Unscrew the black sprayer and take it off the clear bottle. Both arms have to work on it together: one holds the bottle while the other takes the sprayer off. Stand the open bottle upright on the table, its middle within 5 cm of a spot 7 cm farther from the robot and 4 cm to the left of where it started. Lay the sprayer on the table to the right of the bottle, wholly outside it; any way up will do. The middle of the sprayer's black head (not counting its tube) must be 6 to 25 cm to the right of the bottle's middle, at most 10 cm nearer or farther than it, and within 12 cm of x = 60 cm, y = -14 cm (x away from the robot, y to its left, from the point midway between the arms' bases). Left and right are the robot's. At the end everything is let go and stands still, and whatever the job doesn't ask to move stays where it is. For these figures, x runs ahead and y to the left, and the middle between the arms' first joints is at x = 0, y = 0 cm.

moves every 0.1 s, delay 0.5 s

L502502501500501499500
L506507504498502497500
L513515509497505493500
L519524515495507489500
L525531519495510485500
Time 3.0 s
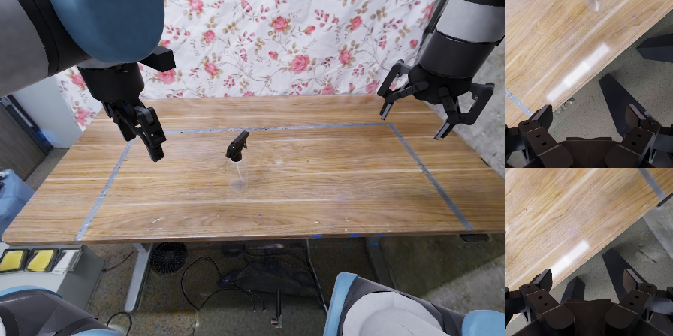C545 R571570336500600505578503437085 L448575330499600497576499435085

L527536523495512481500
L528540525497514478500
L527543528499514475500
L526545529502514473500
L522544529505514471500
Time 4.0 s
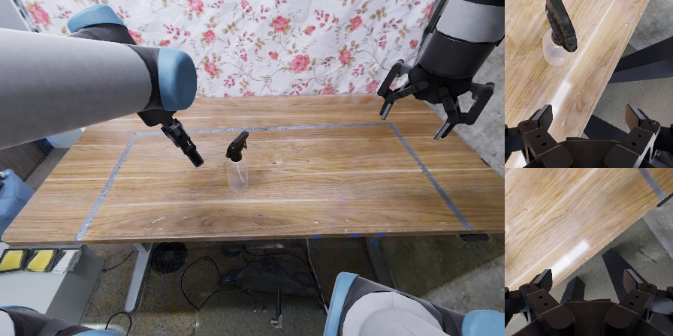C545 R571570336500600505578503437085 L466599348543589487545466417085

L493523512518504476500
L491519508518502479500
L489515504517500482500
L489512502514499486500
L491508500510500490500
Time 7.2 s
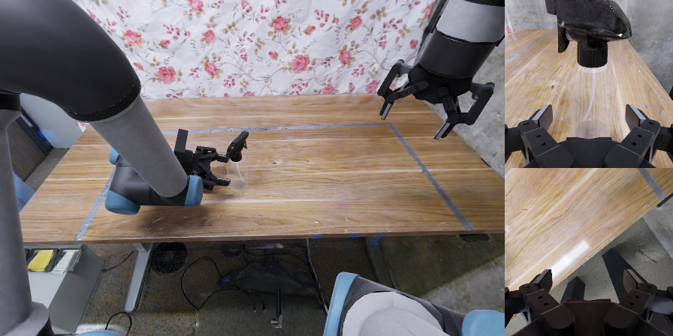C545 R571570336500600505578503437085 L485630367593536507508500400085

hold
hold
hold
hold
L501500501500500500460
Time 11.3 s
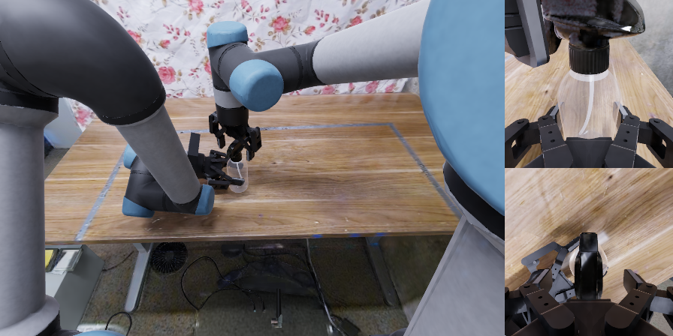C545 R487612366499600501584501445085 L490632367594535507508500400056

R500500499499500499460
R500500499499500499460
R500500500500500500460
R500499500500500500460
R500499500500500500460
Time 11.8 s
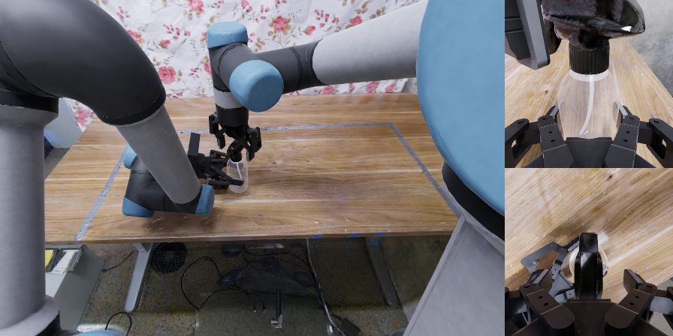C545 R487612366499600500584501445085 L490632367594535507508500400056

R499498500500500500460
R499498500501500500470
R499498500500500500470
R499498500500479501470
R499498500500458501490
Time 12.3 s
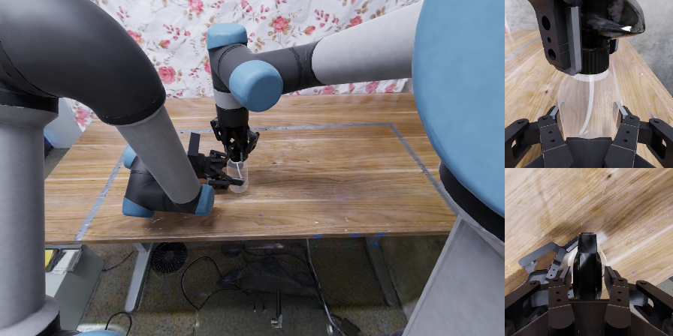C545 R487612366500600500584500445035 L491632367594535507508500400056

R499497500501443501490
R500496500501443500490
R500496500500443500490
R499496500500442500490
R499495500500456500490
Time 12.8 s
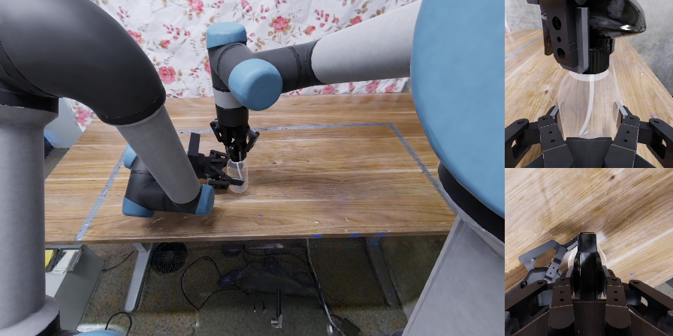C545 R487612366500600499591500458030 L491632367594535507508500400056

R499494500501468500490
R499493500501477500490
R499492500501477501490
R499492500500477501490
R499490500500478501490
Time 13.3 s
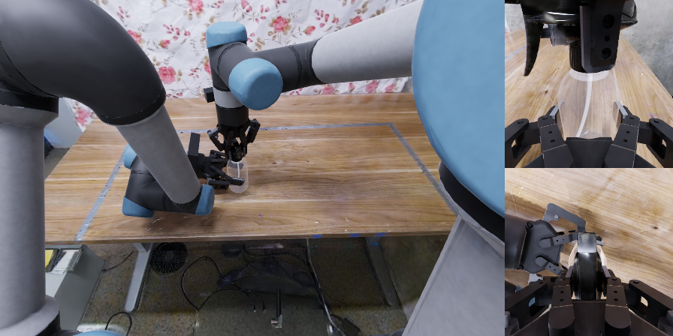C545 R487612366500600499585500552030 L491632367594535507508500400056

R499485500500484500490
R499481500501490500490
R499466500501493500490
R499455500501493501490
R499440501501493501490
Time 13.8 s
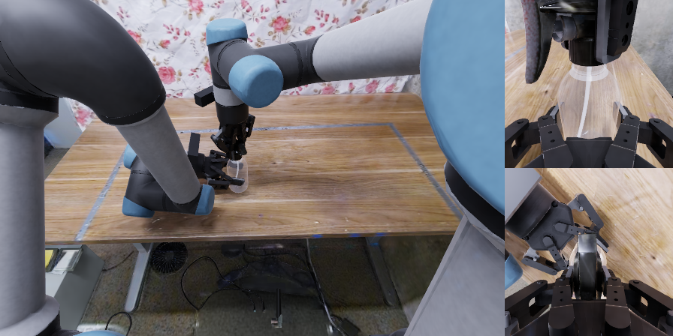C545 R487610366500600499564500577030 L491632367594535507508500400056

R499435500501494501490
R502432502501493500490
R504436503501493500490
R515444511501493500490
R524450518501494501490
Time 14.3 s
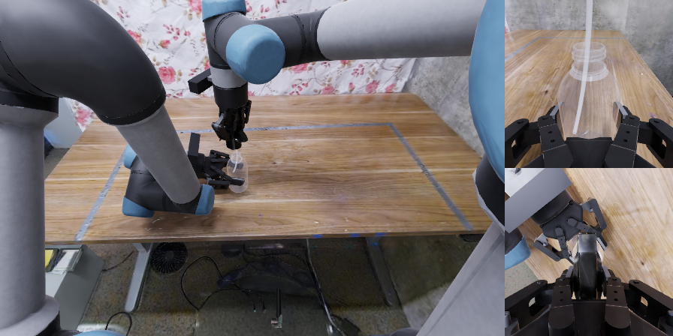C545 R487598366500600499551501586030 L491632367594535507508500400056

R520469514501496501490
R509484506
R500495499
R500496499
R500496499
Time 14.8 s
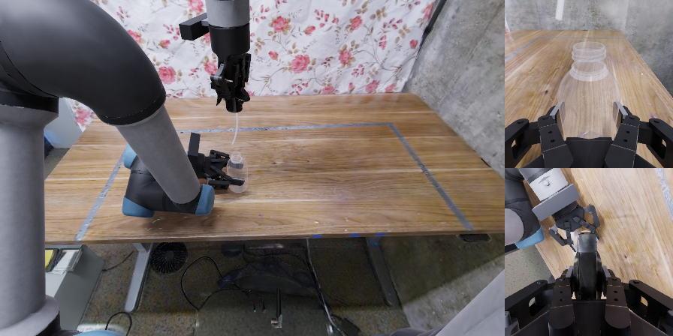C545 R490572368501600499541500591030 L491632367594535507508500400056

R500496499
R499495499
R499495499
R500497500
R500498500
R500498500
R499498499
R499498499
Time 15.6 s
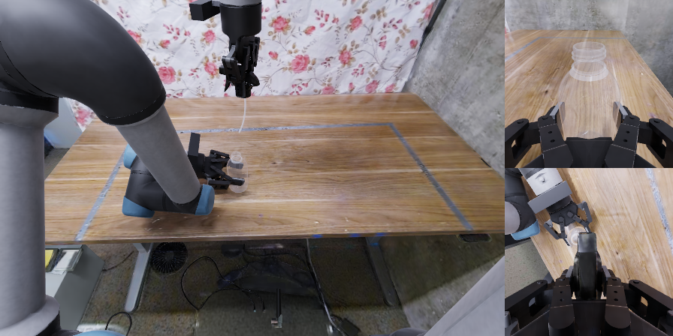C545 R494567371500600500539500592030 L491632367594535507508500400056

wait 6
R500504502499500501490
R502519509497500505490
R505540518495499510490
R509561526493499515490
R514574530493499520490
R519582532494499525490
R525583530497500528490
R530580526500501530490
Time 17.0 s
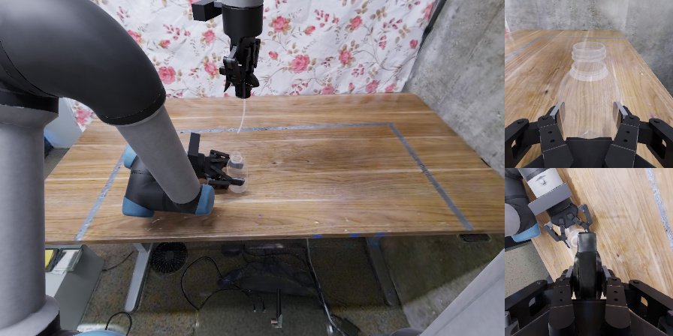C545 R494570373496600498539503592030 L491632367594535507508500400056

R534572521503502530490
R535563515506503529490
R535551510509505527490
R533540505510506524490
R529529502510506520490
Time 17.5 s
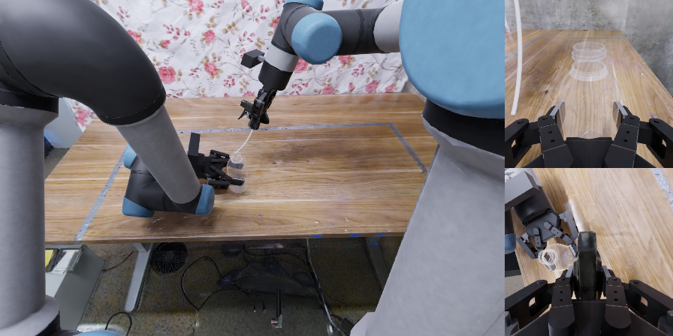C545 R502603386461591491532523592030 L491632367594535507508500400056

R523520500509505515490
R515512499506503509490
R507506499502502504490
R502504499
R501504499
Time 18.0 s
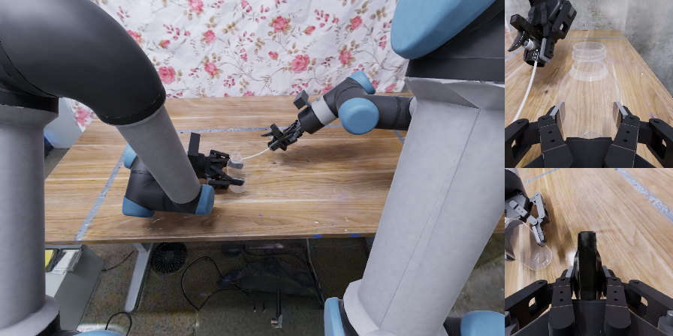C545 R516627392425566504527524593030 L491632367594535507508500400056

R501503500
R501503500
R501503499
R501503499
R501503500
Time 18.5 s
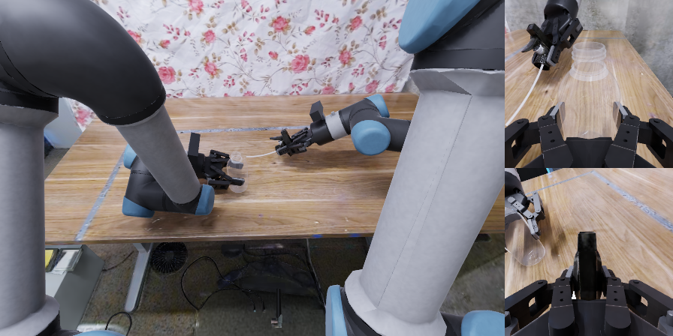C545 R521630392419557512528521594030 L491632367594535507508500400056

R501503500
R501503500
R501502500
R501502500
R501502500
R501502500
R501502500
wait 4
R500503500 L498495503
R500506500 L496491507
R500505500 L496491506
R500505500 L496495509
R500506500 L494497511
R500508500 L492497515
R500508499 L492496514
R500507499 L493496514
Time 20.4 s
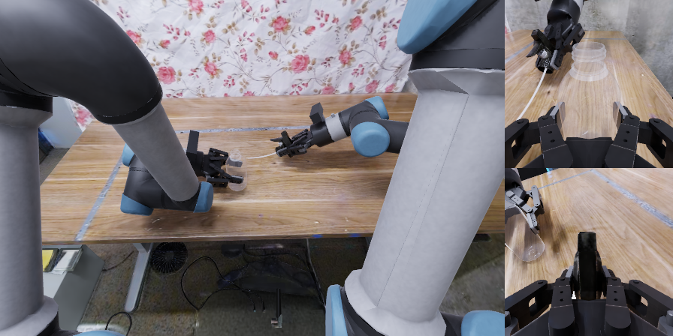C545 R521632392419557512529521593030 L489630368593535507508499400056

R500507499 L493496513
R499506499 L494497511
R499505499 L495497510
R500505499 L496498509
R500505499 L496499509
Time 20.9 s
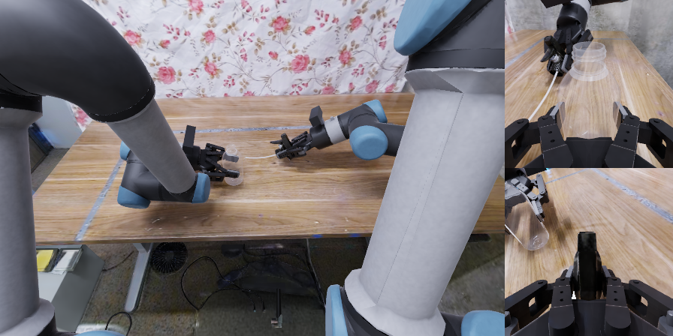C545 R521634392419557512529521593030 L487630373593535507508499400056

R499505499 L496500508
R499504499 L496501507
R499504499 L496501506
R499504499 L497501506
R499504499 L497501506
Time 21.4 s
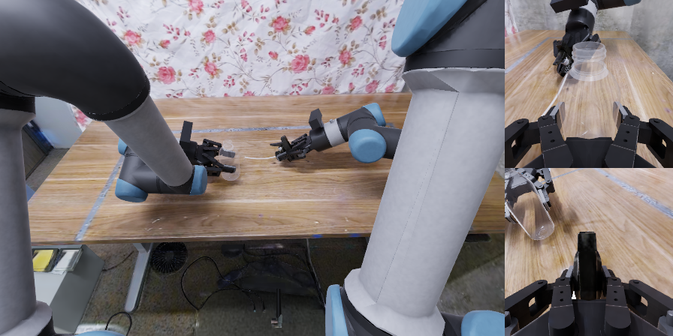C545 R522637392419557512529521593030 L484629378593535507508499400056

R499503499 L498501505
R499503499 L498502504
R499502499 L498502504
R499502499 L498502504
R499502499 L498501504
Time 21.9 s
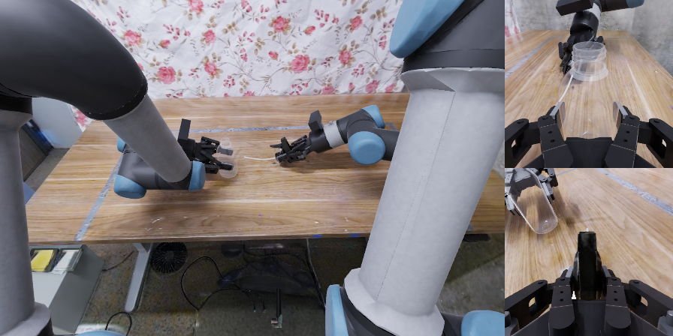C545 R522638392419557512529521593030 L482629380593535507508500400056

R499502499 L499501503
R499502499 L499501503
R499502499 L499501502
R499502499 L499502502
R499502498 L499502502
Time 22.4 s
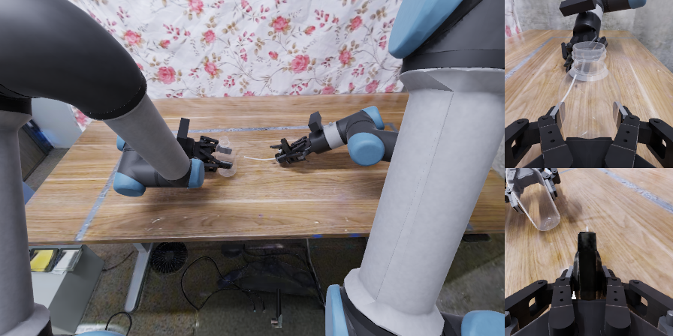C545 R522639392419557512529521593030 L481630382593535507508500400056

R499502498 L499503503
R499502499 L499503503
R499502499 L500503502
R499502499 L500503502
R499502499 L499503502
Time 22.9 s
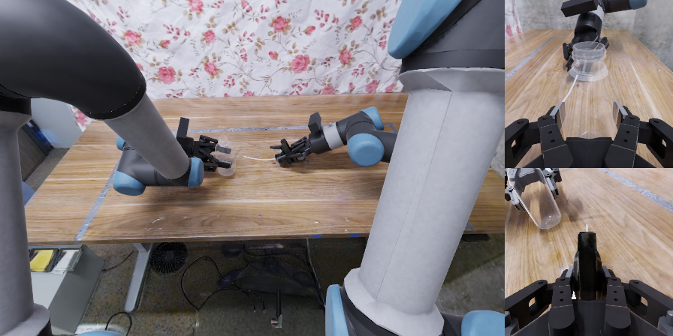C545 R522640392419557512529521593030 L480630383593535507508500400056

R499502500 L499502502
hold
hold
hold
hold
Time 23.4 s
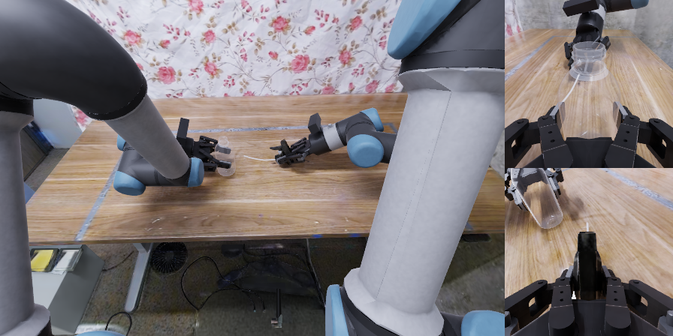C545 R522640392419557512529521593030 L480631384593535507508500400056

hold
R500500499500500500540 L500500500500500500529
R500500499500500500540 L500500500500500500529
R500500499500500500540 L500500500500500500529
R500499500500500500540 L500500500500500500522
R500499500500500500533 L500500500500500500510
R500499500500500500521 L501499500
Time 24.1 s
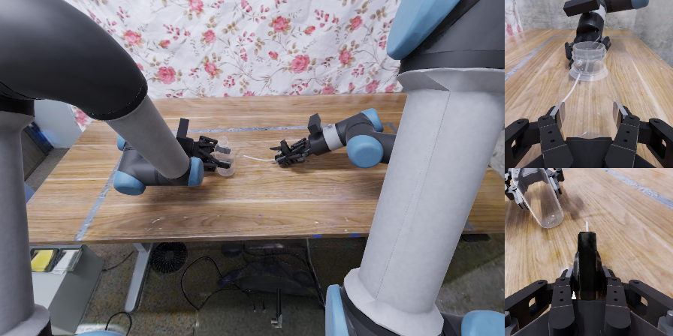C545 R521641392419557512529521593030 L480631384594535507508500400056

R508490499500500500509 L492491499
R517482498 L484482499
R530468496 L471467498
R538461495 L465459498
R544455495 L459452498
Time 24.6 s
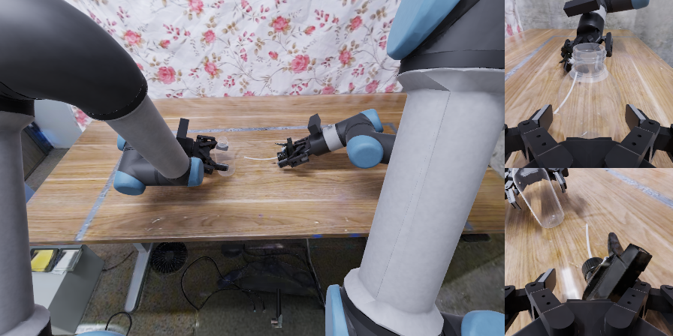C545 R521641392419557512529522593081 L480631384594535507508500400085

R545454495 L458451498
R529470498 L473467499
R513486500 L489484499
R502499501 L500498500
R502499501
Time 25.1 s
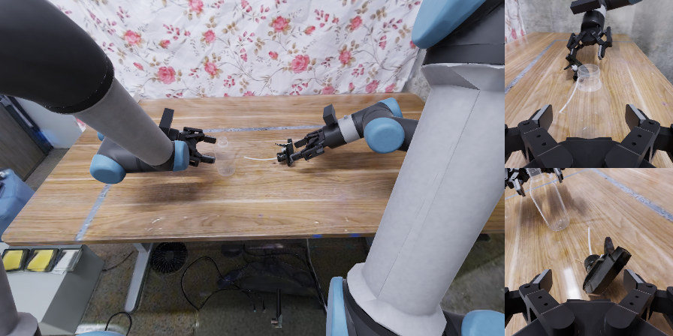C545 R532630390419557511528523593085 L469621383594535507508499400085

R501499501
hold
hold
hold
hold
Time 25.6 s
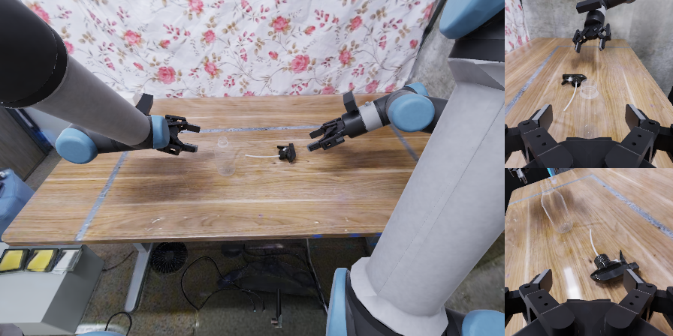C545 R541621389419557511529522593085 L461611383594534507508499400085

hold
hold
hold
hold
hold
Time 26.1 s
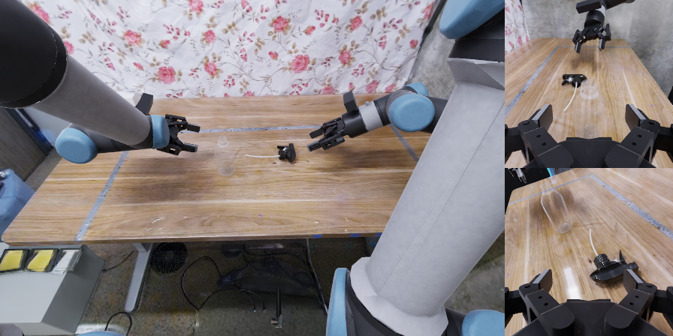C545 R541621389419557512529522593085 L460611383594535507508499400085

hold
hold
hold
hold
hold
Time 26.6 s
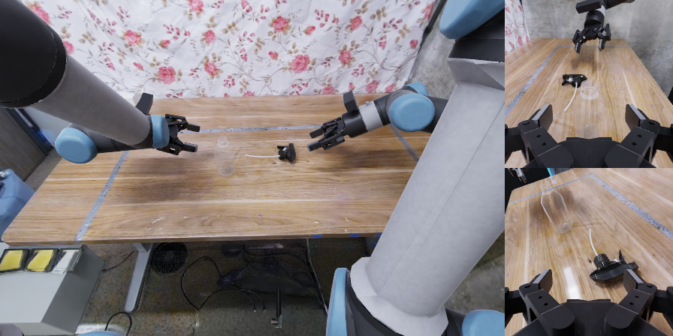C545 R541621389419557512529522593085 L460610383594535507508500400085

done
